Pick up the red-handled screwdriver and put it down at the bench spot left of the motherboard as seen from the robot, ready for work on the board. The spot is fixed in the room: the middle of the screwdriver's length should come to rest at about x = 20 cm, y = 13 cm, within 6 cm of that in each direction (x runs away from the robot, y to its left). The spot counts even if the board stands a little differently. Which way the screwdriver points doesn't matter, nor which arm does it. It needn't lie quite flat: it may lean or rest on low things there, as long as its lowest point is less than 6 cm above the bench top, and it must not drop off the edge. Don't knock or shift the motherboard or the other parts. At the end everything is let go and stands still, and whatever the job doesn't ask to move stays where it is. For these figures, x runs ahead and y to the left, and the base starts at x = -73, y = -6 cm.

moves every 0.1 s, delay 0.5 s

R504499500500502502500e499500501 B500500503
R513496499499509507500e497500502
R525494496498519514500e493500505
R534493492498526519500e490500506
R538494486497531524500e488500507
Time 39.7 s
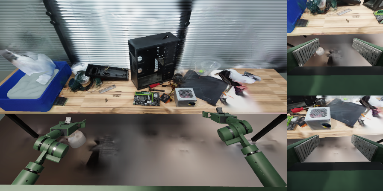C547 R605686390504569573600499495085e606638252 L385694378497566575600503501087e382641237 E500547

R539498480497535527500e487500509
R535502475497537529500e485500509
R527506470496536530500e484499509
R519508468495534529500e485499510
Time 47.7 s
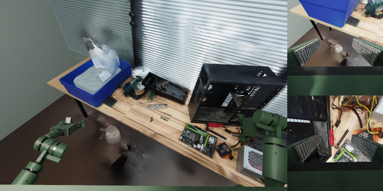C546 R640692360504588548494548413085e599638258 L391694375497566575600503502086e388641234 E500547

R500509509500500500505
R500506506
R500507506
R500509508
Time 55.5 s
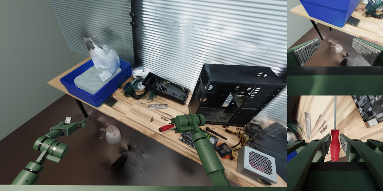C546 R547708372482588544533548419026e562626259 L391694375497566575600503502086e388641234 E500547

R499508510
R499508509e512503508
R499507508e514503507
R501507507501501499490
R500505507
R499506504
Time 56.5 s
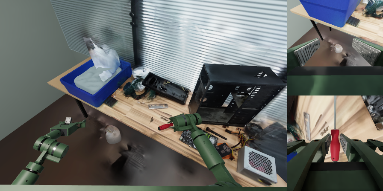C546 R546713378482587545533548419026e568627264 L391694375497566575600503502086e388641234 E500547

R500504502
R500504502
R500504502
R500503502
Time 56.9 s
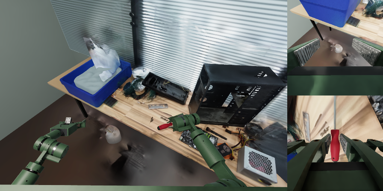C546 R546715380482587545533549419026e569627266 L391694375497566575600503502086e388641234 E500547

R500502501
R500502501
R500502501e507501503
R500502501e508501503
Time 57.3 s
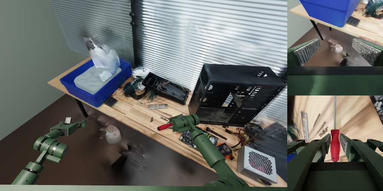C546 R546717380483587545533548419026e571627267 L391694375497566575600503502086e388641234 E500547

R501503501
R500502501
R500502501
R500502501
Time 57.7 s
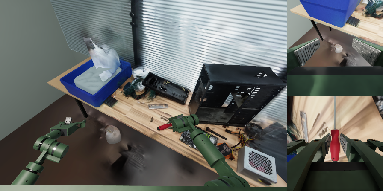C546 R546718381482587545533549419026e572627268 L391694375497566575600503502086e388641234 E500547

R500502501
R500502502
R500502502
R500502501
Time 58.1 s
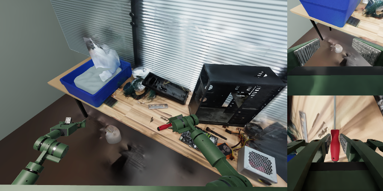C546 R546719381483587545533548419026e573627269 L391694375497566575600503502086e388641234 E500547

hold
hold
hold
hold
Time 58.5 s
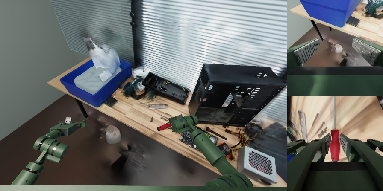C546 R546720382483587545533548419026e574627270 L391694375497566575600503502086e388641234 E500547

hold
R500500500500500500540
R500500500500500500540
R500500500500500500540
R500500500500500500537
R500500500500500500523
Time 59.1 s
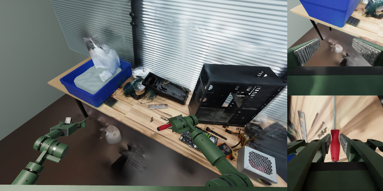C546 R546721382483587545533548419026e574626270 L391694375497566575600503502086e388641234 E500547

R500500500500500500514
R500500500500500500506
hold
hold
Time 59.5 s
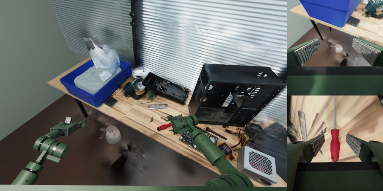C546 R546721382483587545533548419070e574626270 L391694375497566575600503502086e388641234 E500547

hold
R501494497
R502487493
R505471484
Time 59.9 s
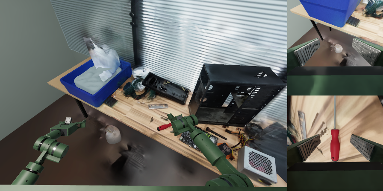C546 R546721382483587545533548419082e573627269 L391694375497566575600503502086e388641234 E500547

R508457478
R508453476
R508453475e499507478
R504473486e504505489
R501494497
hold
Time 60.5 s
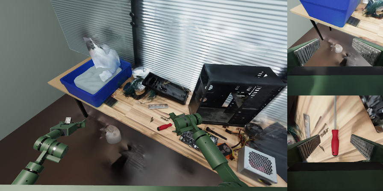C546 R549708376483588545533548419082e572629263 L391694375497566575600503502086e388641234 E500547

hold
hold
hold
hold
